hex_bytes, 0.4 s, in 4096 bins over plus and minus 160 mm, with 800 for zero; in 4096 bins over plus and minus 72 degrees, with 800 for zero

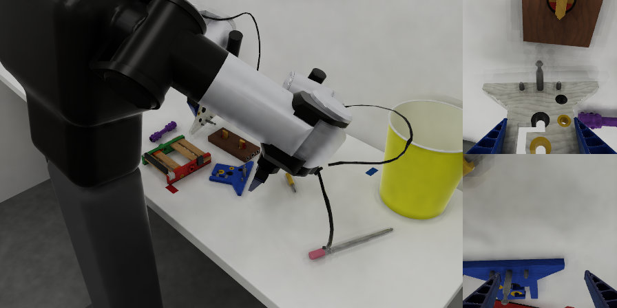R 56 776 881, -33 94 9, -28 0 -96, 80. L -90 745 1167, -13 96 26, -64 12 -76, 66. Camera 822, -1 62 78, 100 1 0

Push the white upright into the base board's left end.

80080080080080080039388987F89F77B7A98A57EC
